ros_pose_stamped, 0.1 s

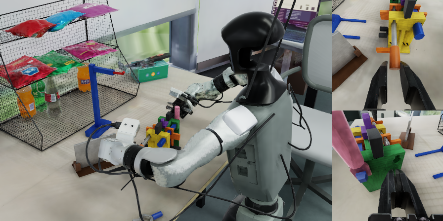R 313 -63 71, 14 93 -35, 99 -15 0, 3. L 280 145 93, 17 -79 -59, -97 -22 1, 16. Camera -261 819 710, 48 -73 -49, -84 -55 0
right_pose: {position: {x: 0.3132, y: -0.0629, z: 0.0712}, orientation: {x: -0.624, y: -0.535, z: -0.432, w: 0.371}}
right_gripper: {position: 0.0030}
left_pose: {position: {x: 0.2797, y: 0.1453, z: 0.0928}, orientation: {x: 0.699, y: -0.553, z: 0.350, w: 0.287}}
left_gripper: {position: 0.0159}

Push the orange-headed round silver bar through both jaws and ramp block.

right_pose: {position: {x: 0.3133, y: -0.0629, z: 0.0713}, orientation: {x: -0.624, y: -0.535, z: -0.432, w: 0.371}}
right_gripper: {position: 0.0025}
left_pose: {position: {x: 0.2814, y: 0.1359, z: 0.0927}, orientation: {x: 0.697, y: -0.554, z: 0.352, w: 0.288}}
left_gripper: {position: 0.0000}
